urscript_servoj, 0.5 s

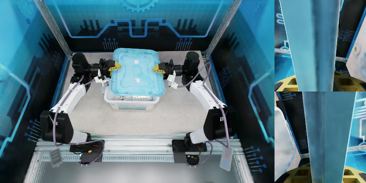R joints 10 84 62 16 -82 -86, 307 -84 343, -3 100 -1, 17 1 99, 13. L joints -8 81 61 27 80 74, 305 94 367, 3 -100 1, -17 -1 -99, 18. Camera -165 2 959, 50 0 -87, 0 -100 0
servoj([0.1661, 1.4675, 1.0876, 0.2775, -1.4301, -1.4995]) # right
rq_move(218) # right
servoj([-0.1355, 1.4116, 1.0614, 0.4625, 1.4047, 1.2943]) # left
rq_move(205) # left

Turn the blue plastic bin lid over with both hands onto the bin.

servoj([0.1670, 1.4297, 1.1182, 0.2455, -1.4021, -0.4363]) # right
rq_move(239) # right
servoj([-0.1383, 1.4324, 1.0947, 0.3631, 1.4318, 0.3131]) # left
rq_move(221) # left
